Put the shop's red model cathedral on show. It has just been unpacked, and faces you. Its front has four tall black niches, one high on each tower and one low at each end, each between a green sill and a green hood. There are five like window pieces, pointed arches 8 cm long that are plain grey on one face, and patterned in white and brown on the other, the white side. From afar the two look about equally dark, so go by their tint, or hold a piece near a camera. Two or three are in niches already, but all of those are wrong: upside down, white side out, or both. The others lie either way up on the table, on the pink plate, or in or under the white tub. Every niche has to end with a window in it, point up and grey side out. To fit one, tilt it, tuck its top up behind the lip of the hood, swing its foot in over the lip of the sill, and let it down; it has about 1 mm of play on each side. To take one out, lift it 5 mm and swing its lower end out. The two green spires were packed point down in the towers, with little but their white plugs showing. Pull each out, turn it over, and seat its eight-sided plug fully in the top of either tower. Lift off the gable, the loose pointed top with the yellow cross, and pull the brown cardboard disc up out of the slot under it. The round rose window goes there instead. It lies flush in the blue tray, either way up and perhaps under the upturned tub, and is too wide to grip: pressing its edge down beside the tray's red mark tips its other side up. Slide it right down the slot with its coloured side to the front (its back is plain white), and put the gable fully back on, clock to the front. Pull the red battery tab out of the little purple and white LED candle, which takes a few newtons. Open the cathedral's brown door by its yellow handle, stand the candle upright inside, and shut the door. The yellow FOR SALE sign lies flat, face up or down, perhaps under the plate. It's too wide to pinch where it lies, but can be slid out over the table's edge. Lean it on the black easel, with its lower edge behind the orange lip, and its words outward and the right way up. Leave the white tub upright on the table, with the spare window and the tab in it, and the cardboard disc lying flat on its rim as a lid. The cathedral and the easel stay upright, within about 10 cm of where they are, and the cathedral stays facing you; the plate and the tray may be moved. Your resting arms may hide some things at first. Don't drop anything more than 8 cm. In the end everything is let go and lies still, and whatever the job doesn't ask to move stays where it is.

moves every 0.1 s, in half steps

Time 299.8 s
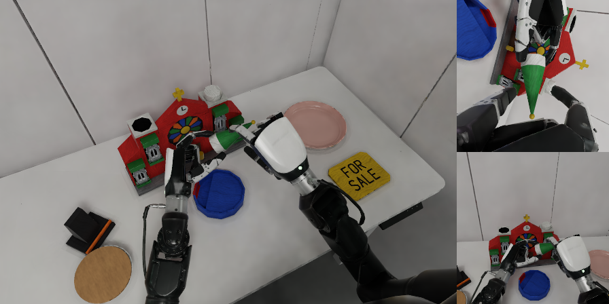C554 R509640361444555563447418524049e586682295 L495649367587489547452468582044e470672258

R484510510
R488508512 L500492500
R488506510 L500492500
R490506511 L500492500
R490506511 L500494500
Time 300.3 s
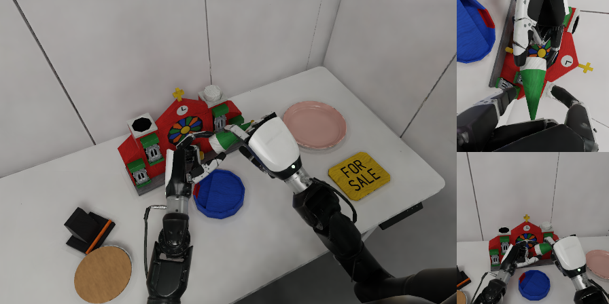C554 R507642364444555563447419524049e585682295 L495650367587487548451469581044e470673258

R493504509
R495500505
R498496502
hold
hold
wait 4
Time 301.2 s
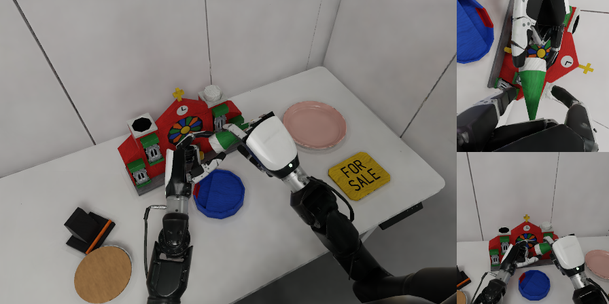C554 R506642365445555563447419524049e584682296 L495649367587487548451469581044e471673258

R495506507500502498500
R488512510
R486514512
R491510507
R491508505500500498500
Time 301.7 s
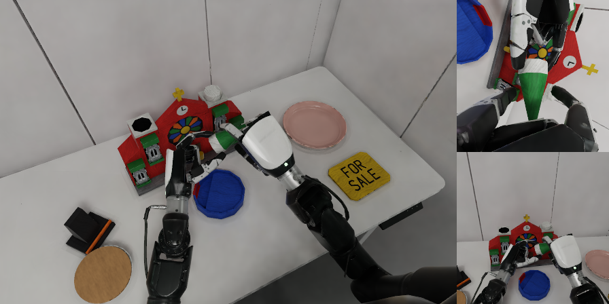C554 R504644367446555564447419525049e583681297 L495649367587487548451469581044e471673258

R491508507501502496500
R489510507
R489510507
R491510507
R493506503500500498463
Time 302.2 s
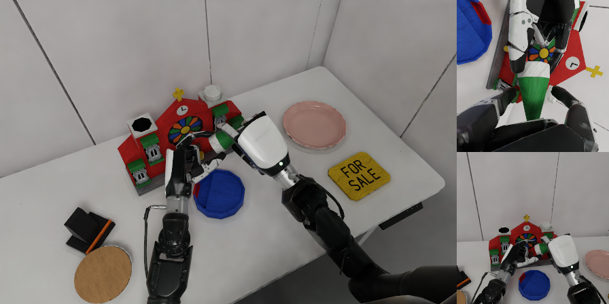C554 R502646369448556564446420525043e582681297 L495649367587487548451469581044e471673258

R496504499500500498463
R498500500500500498483
R498500498500498500487
R498502498500498500487
R498502498500498500487
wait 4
L498500500500500502529
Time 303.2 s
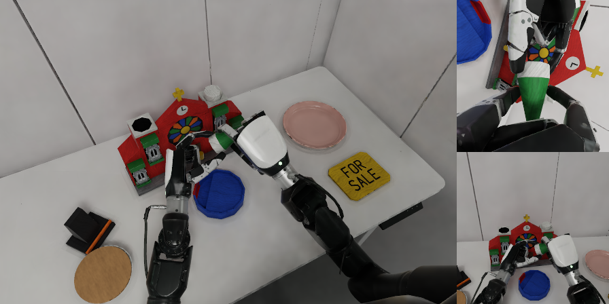C554 R502646369448556565445420525034e582681297 L495649367587487548451469581044e470672258

L496502499500500502529
L481504491500500502516
L468506483500500502505
L462506481
L464508481
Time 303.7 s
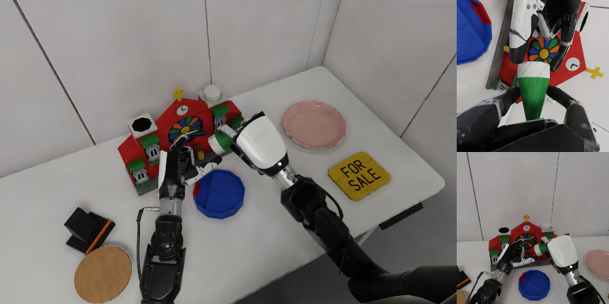C554 R502646368448556564445420525034e582681297 L491649365587487547451468581059e468672256

L472508484
L478508487
L479506489
L479504489
L482504487
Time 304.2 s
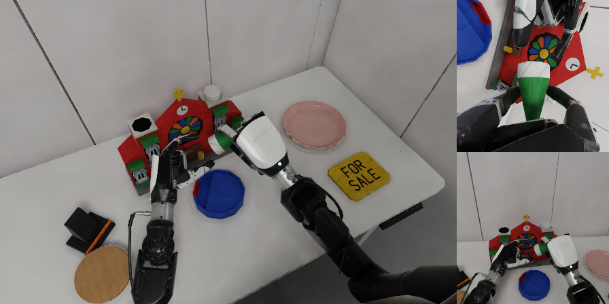C554 R502646368448556564445420525034e582681297 L487650363587487548451468581059e466672254

L482504487
L487506492
L493504495
L494504497
L494504497
L496504497
L496504497
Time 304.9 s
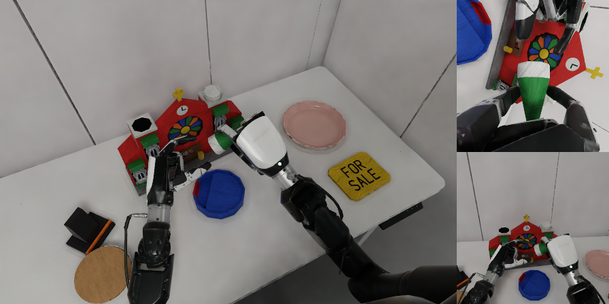C554 R502646368448556564445420525034e582681297 L485650362587488548451468581060e465672252

L496504497
L498504498
hold
hold
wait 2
R509514507506496485490
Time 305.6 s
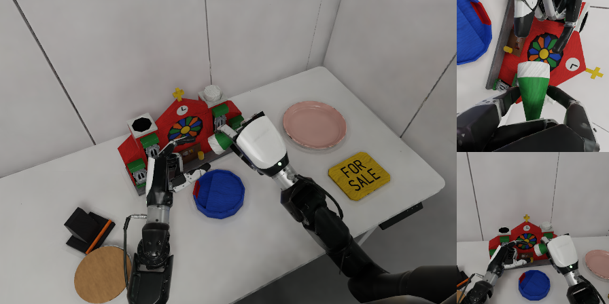C554 R502647368448556564444421524034e583681298 L485650361587488548451468581060e465672252

R520526515512490471490
R533540527515490464490
R540548534516494462490
R542558534516500462490
R540562534517502462490
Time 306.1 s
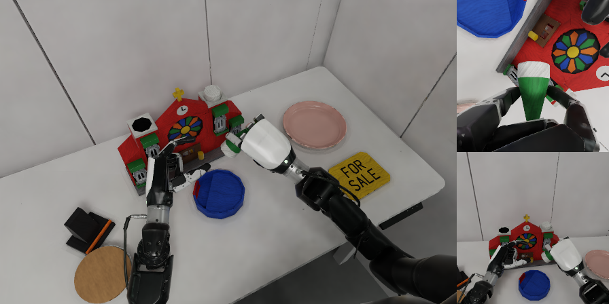C554 R509656373459561567425435513034e595678306 L485650361587488548451468581060e465672252

R524540519512500475490e548482531
R524538519510500475490e548478535
R527542524514502470490
R532540531517504464490
R534540531517504462490
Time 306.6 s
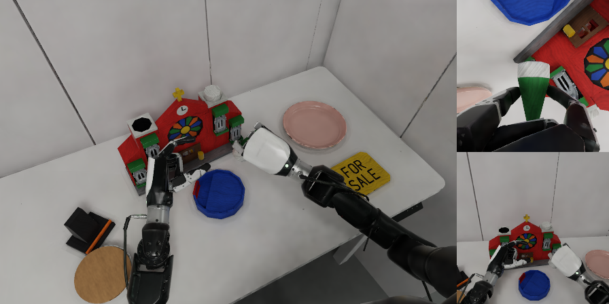C554 R515666378474561575411455507034e605674312 L485650361587488548451468581060e465672252

R530528531517502462490e538462548
R526522532517502462490e535456553
R525520538519502462490
R523522540519502462490
R520532533515502466490
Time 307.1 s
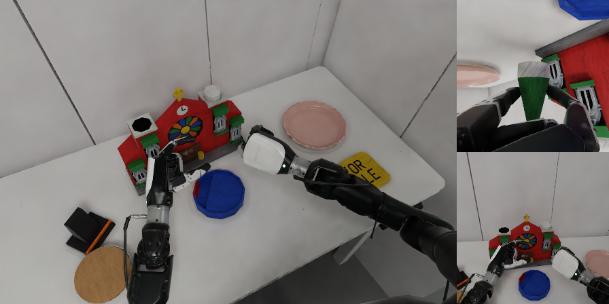C554 R522674386495555584401486503034e611666322 L485650361587488548451468581060e465672252

R514534526510502473490e510470532
R513530522507502479490e508472529
R511520520508502485490
R506514513505502493490
R501512506
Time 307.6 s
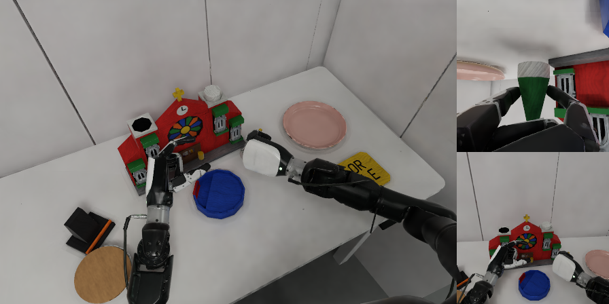C554 R524681389503552586400500504034e612662326 L485650361587488548451468581060e465672252

R499514504
R500512502e501494504
R498514502e501496504
R498516500
R499510504
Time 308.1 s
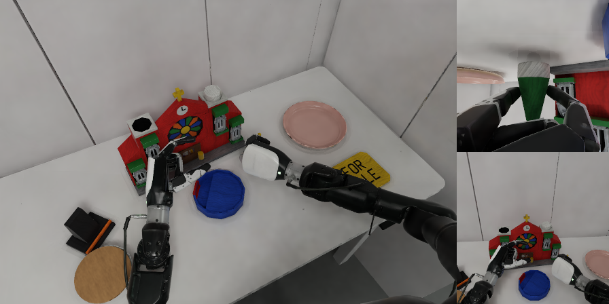C554 R524685389503551586400501503034e612662326 L485650361587488548451468581060e465672252

hold
hold
R500496502
R500496502
hold
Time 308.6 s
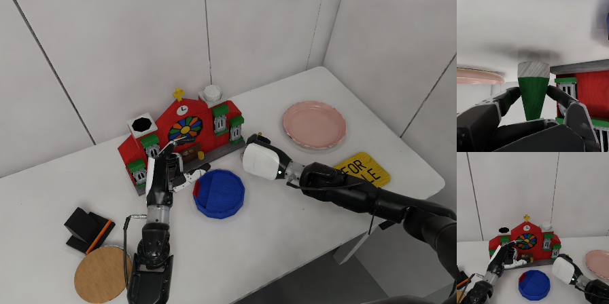C554 R524685390504551586400500504034e612662326 L485650361587488548451468581060e465672252

hold
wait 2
R500506498
R500514498504500501490
R500520498504498499490
R501526494503498496490
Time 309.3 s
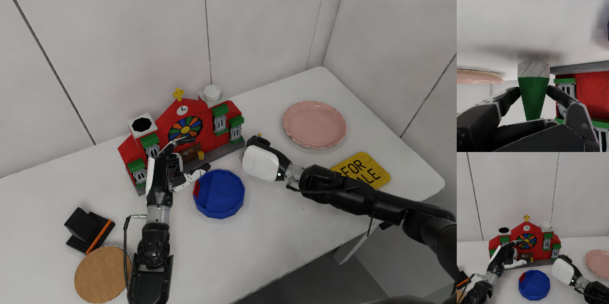C554 R524686390503548587400500504034e611663325 L485650361587488548451468581060e465672252

R501518496503500496528
R500508498500500498528
R500504498500500500517
R500502500500500500506
hold
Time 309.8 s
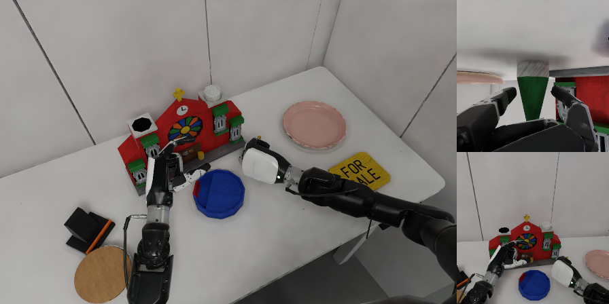C554 R524688390503547588400501504049e611664325 L485650361587488548451468581060e465672252

hold
hold
R500482470
R500462439
R497468447
R499486476
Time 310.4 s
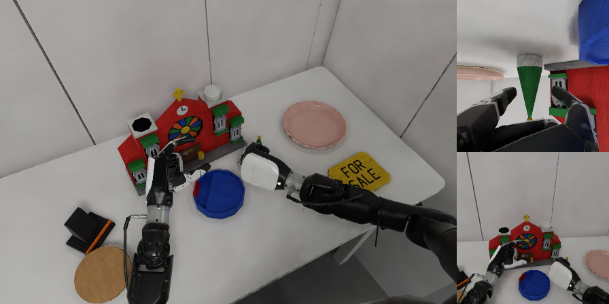C554 R523683382502547588400499503049e613664323 L485650361587488548451468581060e465672252

R507502497
R508502501
R506502501
R506502503
hold
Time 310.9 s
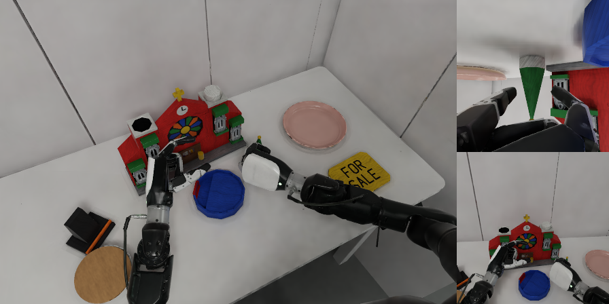C554 R524684382503547588400500503049e614664323 L485650361587488548451468581060e465672252

hold
R492464483493500507500
R485428466486500514500
R472398458479494521505
R465388461474490525505
R464394481473490518506e485444563
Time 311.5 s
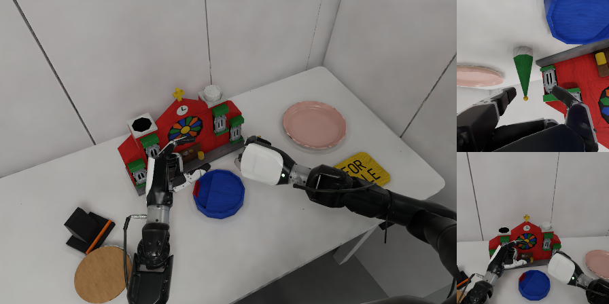C554 R519670373494565576400490501051e612660327 L485650361587488548451468581060e465672252

R464402497470490512505e481426576
R474400539473500502506
R481398566474508496505
R488390587478518495506
R491384594484522496505e455380574
